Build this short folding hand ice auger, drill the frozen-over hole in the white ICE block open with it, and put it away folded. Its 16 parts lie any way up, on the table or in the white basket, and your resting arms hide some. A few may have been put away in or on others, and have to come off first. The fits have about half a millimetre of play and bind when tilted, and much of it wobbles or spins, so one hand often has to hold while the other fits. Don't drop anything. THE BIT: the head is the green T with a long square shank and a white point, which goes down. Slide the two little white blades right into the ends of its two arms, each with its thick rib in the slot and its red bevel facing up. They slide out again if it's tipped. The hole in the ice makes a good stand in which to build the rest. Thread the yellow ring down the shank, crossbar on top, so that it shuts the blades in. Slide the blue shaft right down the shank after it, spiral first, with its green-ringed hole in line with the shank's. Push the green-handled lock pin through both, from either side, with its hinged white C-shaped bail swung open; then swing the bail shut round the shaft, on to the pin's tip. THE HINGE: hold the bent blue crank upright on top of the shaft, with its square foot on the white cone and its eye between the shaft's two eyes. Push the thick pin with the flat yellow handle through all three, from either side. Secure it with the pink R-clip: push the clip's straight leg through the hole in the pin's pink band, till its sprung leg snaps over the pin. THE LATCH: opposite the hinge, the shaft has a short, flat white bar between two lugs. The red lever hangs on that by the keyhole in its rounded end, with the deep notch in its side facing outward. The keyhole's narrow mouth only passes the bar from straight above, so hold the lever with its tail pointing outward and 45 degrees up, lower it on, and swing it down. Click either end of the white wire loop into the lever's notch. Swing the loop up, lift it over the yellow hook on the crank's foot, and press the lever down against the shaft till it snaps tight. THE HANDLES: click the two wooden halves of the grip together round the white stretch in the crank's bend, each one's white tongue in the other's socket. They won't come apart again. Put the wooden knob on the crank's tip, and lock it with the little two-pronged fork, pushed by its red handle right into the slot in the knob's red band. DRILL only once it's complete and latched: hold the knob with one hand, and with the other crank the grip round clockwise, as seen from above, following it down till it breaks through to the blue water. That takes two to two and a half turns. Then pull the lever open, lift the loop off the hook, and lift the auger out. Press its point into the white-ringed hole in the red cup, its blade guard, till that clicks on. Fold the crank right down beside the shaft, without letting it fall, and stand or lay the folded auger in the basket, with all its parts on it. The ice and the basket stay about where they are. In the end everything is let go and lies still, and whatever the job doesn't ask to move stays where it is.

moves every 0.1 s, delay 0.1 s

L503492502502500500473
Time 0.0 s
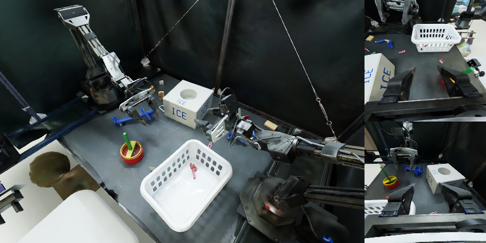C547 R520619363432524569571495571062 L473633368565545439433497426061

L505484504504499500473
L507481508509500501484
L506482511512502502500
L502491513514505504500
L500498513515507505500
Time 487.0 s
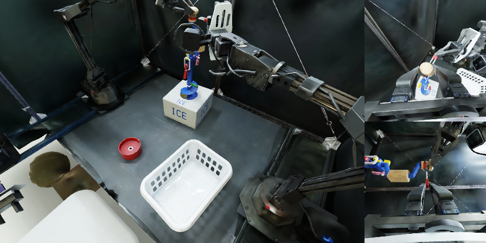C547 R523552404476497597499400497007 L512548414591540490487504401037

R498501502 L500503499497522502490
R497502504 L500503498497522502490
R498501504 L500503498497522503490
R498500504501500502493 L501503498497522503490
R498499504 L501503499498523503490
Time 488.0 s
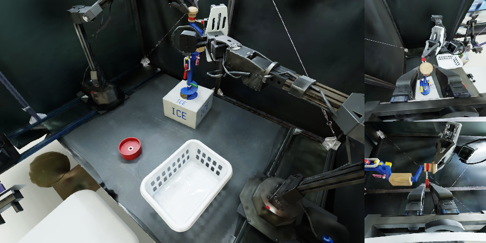C547 R521554406476497597499400496007 L512548414561542433426500432037

R501498502 L500503499499508501490
R502496501 L500503499
R502496501 L500503500
R502496501 L501504500
R502497501 L501503500
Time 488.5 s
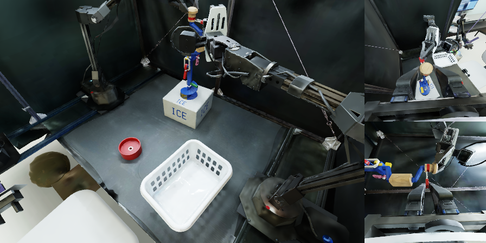C547 R521554407476496597499400496007 L511548414554541427420499440037

R502498501 L501503500
R501499501 L501503500
L501502500
L501502500
L501503500
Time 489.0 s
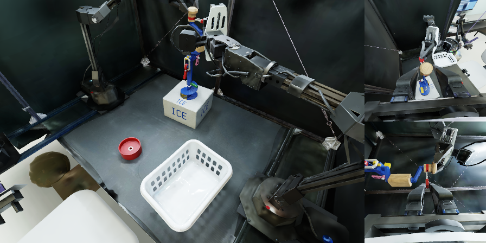C547 R521554407476496597500400496007 L511548414554541427420499440037

L500503500
L500503500
R500499501500495501493 L500503500
R500498501500492501493 L500503500
R501499501500494500493 L500502500
R501500499500497500493 L500502500
R499502498 L500503500
R500502497 L500503500
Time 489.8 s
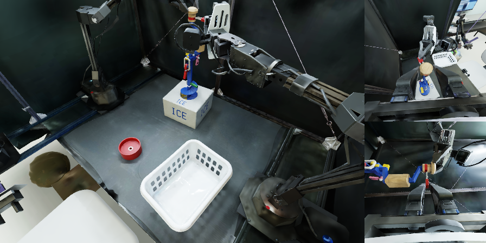C547 R521553408470495595502400496007 L511548414554541427420499440037

R500502497 L500502500
R501502497 L500502500
R500503498 L501503501
R500503499 L501503501
R500502500 L501503501
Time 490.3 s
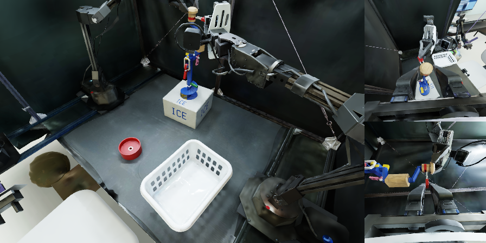C547 R521552408469495595502400496007 L511548414554541426420498440037

R500502500 L501503500
L501502500
L501503500
L501503500
L501503500
R499501500 L501503500
R496502500 L501503500
R496502500 L501503500
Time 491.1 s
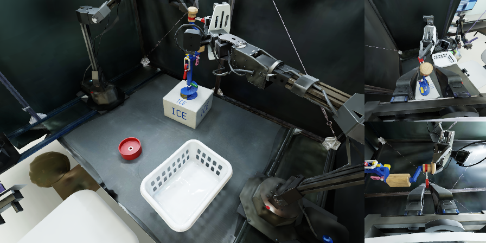C547 R521553407469495595501400496007 L511548414554541426420498440037

R496503500 L501503500
R496503500 L501503500
R496503500 L501503500
R496503500 L501503500
R496503500 L501503500
R496503500 L501503500
R498503501 L501503500
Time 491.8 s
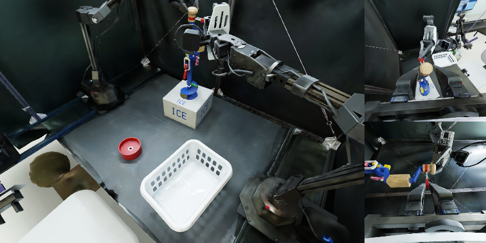C547 R521553407469495595501400496007 L511548414554541426420498440037

R499502501 L501503500
L501503500
L501503500
L501503500
R500499500 L501503500
R501498500 L501503500
L501503500
R501498500 L501503500
R502498500 L501503500
R502498500 L501503500
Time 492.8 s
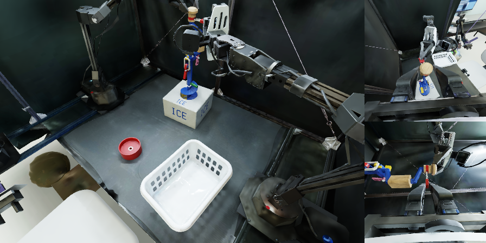C547 R520554407469496595502400496007 L511548414554541426420498440037

R500498501 L501503500
R500498501 L501503500
R499497501 L501503500
R498497502 L501503500
R498496502 L501503500
R497496501 L501503500
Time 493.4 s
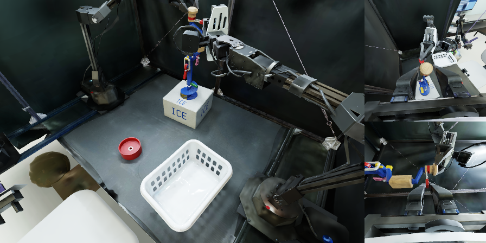C547 R520555408469497595501400497007 L511548414554541426420498440037

R497495501 L501503500
R496494502 L501503500
R496495501 L501503499
R497495500 L501503499
R497495500 L501503498
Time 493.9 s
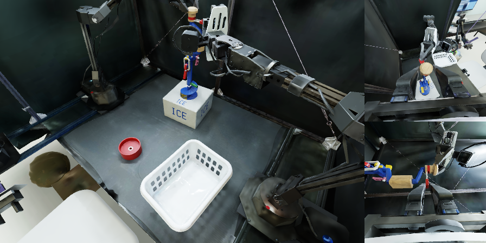C547 R520555408470497595501400497007 L511548414554541427420498440037

R496495500 L501502498
R496495500 L501503498
R497495500 L501503498
R497495499 L501503498
R497495499 L501503498
R500495498 L501503498
R503495496 L501502497
R504495494 L501502497
R505496494 L501502497
R505498496 L501502499
R504501498 L501502499
R505501498 L501503499
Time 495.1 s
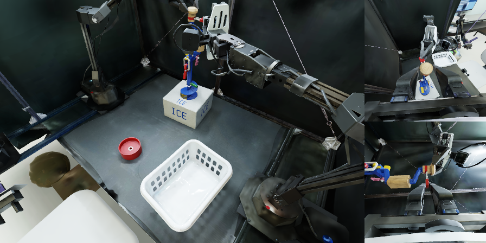C547 R520553407469495595502400496007 L511548414554541426420498440037

R505501498 L501502499
R504500499 L501503499
R503501500 L501503499
R502502501 L501503499
L501502499
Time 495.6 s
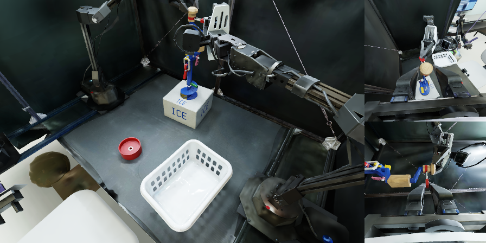C547 R520553407469496595502400496007 L511548414554541426420498440037

L500503499
L500502499
L500503499
L500502499
L500503499
L500502499
L500503499
L500503499
R499500500 L500503499
R499499501 L500502499
R498500501 L500502499
R498500502 L500503499
R498500502 L500503499
R498500503 L500502499
R498500502 L500502499
R498499502 L500503499
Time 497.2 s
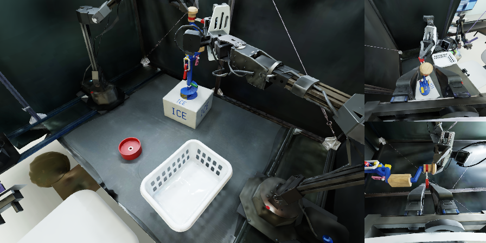C547 R521554407469496595502400496007 L511548414554541426420498440037

R497499502 L500503499
R497498502 L500502499
R497498502 L500502499
R497497502 L500503499
R497496502 L500503499
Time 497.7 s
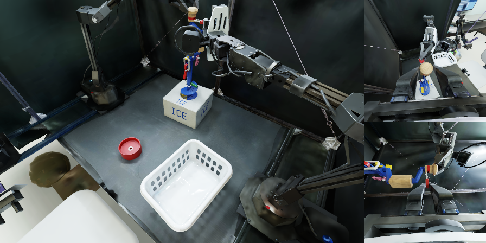C547 R520555408469496595501400497007 L511548414554541426420498440037

R497496502 L500502499
R496496501 L500502499
R496496501 L500503499
R496496501 L500503498
R495496500 L500502498
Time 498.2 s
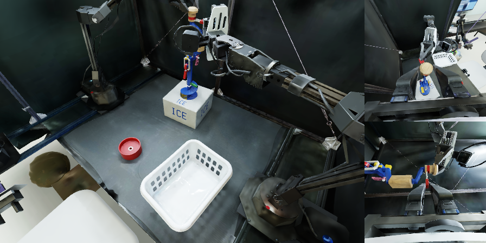C547 R520555409470496595501400497007 L511548414554541427420498440037

R496496500 L500502498
R496496499 L500503497
R496496499 L500503497
R496497499 L500503497
R496497499 L500502496
R496496499 L500502496
R496497499 L500502496
R496496498 L500502496
R496497498 L500502495
R499497497 L500502496
R502497495 L500502495
R504496493 L500502496
R505498493 L500502496
R505501495 L501503499
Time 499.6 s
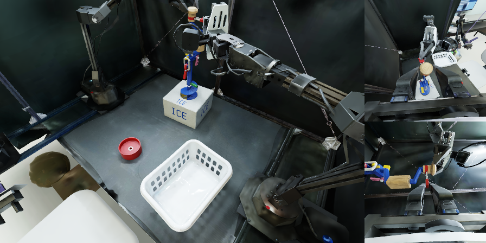C547 R520553408469495595502400496007 L511548414554541426420498440037

R504504498 L501502499
R504504499 L501503499
R504504499 L501502499
R504504499 L501502499
R503503499
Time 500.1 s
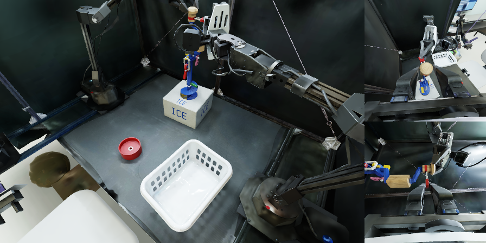C547 R521553407469495595502400496007 L511548414554541426420498440037

R502502500 L501502499
hold
hold
hold
hold
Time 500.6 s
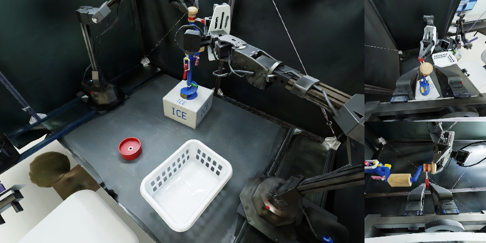C547 R521554407469496595502400496007 L511548414554541426420498440037

hold
R499500501
R498500501
R498499501
R498499501 L500502499
R497500502
R496500502 L501503499
R497499502 L501503499
R498499501 L501503499
R497498501 L501503499
R497498502 L500502499
R496498502 L500502499
R496496502 L500502499
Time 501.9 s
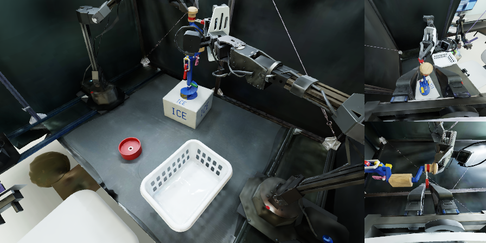C547 R521555408469496595501400497007 L511548414554541426420498440037

R495496502 L500502499
R495496501 L500502499
R494496501 L500502499
R494495500 L500502499
R495495500 L500502499
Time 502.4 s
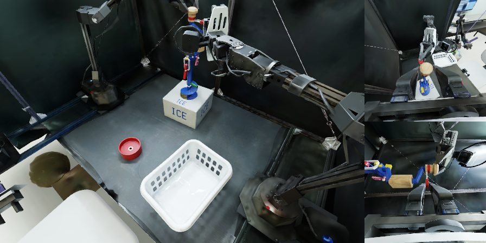C547 R520555409470497595501400497007 L511548414554541426420498440037

R495495500 L501503499
R495496500 L500502499
R495495499 L500502499
R495495499 L500502499
R495496499 L500502498
R495496498 L501502498
R495497498 L501503499
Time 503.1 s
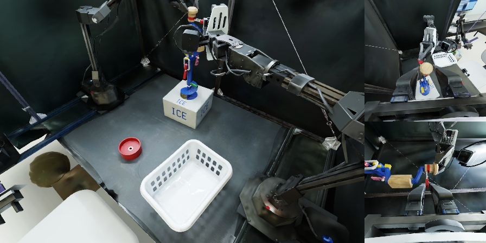C547 R521554409470496595502400497007 L511548414554541427420498440037

R498497497 L501502498
R500496495 L501502498
R503497493 L501502498
R504497493 L501502499
R504501496 L501503499
R504504499 L501503499
R504505499 L501503499
R504505499 L501503499
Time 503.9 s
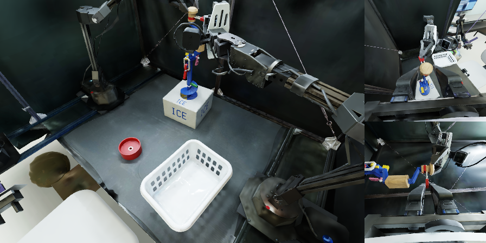C547 R520552407469495595502400495007 L511548414554541426420498440037

R504506500
R504504500
R503503500
R502501500 L500502500
L500502500
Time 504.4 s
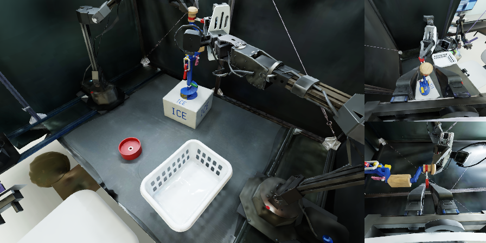C547 R521553407469496595502400496007 L511548414554541426420498440037

L500502499
L500502499
L501503500
R500500502 L501503500
R499500503 L500502499
R499500503
R499499503
R499499503 L501503500
R499498502
R499498502 L500502500
R499498502
R499498501 L500502499
R500497501 L500502499
R500497501 L501503500
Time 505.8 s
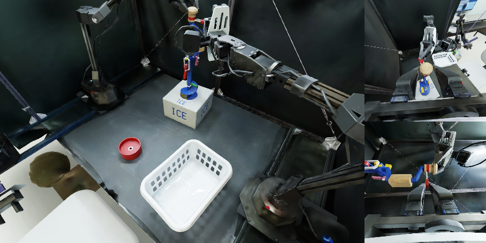C547 R521554408469496595501400496007 L511548414554541426420498440037

hold
hold
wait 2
R498500501
R497500502
R497499501 L500502499
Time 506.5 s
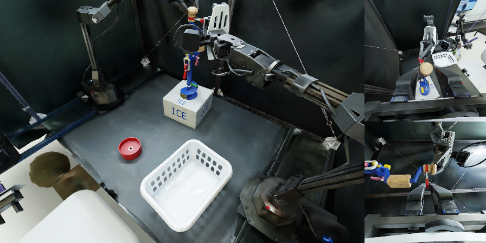C547 R520554408469496595501400496007 L511548414554541426420498440037

L501503500
L500502500
hold
L500502499
L500502499
hold
L500502500
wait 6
R499500499
R498500499
R497500500
R496500502 L500502499
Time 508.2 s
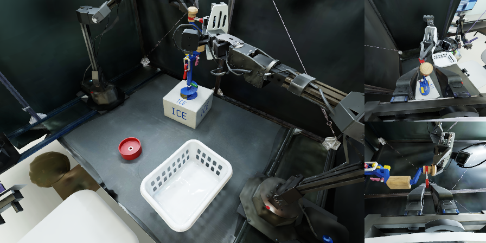C547 R520553408469496595502400496007 L511548414554541426420498440037

R497501503
R497500501 L500502499
hold
L501503500
L500502500
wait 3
R497500501
R495500502
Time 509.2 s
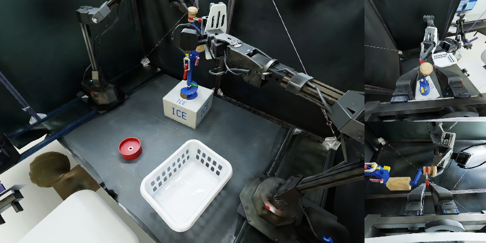C547 R519553409469496595501400496007 L511548414554541426420498440037

R494500503
R494500504
R494500504
R493500504
R493501503501499502493 L501502498
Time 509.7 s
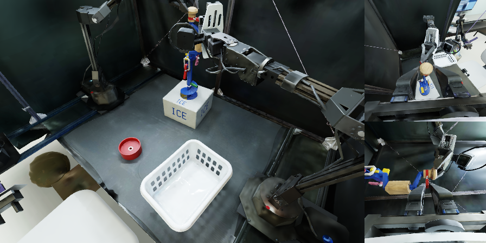C547 R517553410469496595502400496007 L511548414554541426420498441037

R494502501503499504493 L502502497
R493502500502500502493 L503502495
R492501499 L503502494
R492499498497499496493 L504503492
R489498498494498492493 L504502490
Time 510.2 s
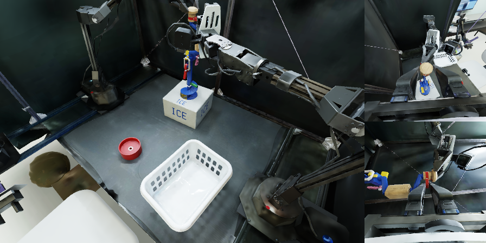C547 R515553412471493595504400494007 L511548414554542427420499440037

R487499497496498497493 L505502488
R485501497500497503493 L504502486
R484502496504497505493 L504502486
R484503495505496505493 L504502485
R483502493504495502493 L503502483
